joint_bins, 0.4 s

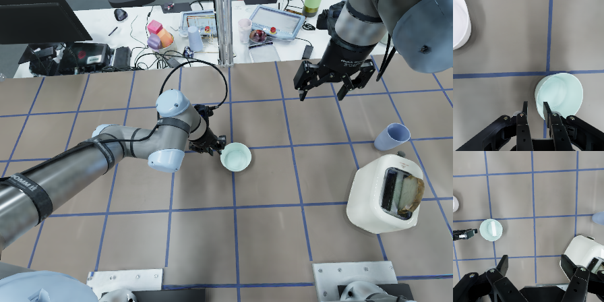R joints 91 -89 84 -87 -90 4, 502 -224 374, 0 2 -100, -4 -100 -2, 87. L joints -102 -110 -110 -47 75 -12, 504 59 88, 0 -25 -97, 1 -97 25, 29. Camera 180 -6 799, 42 3 -91, -4 -100 -5

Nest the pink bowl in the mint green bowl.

128 128 128 128 128 128 253 128 128 128 128 128 128 80
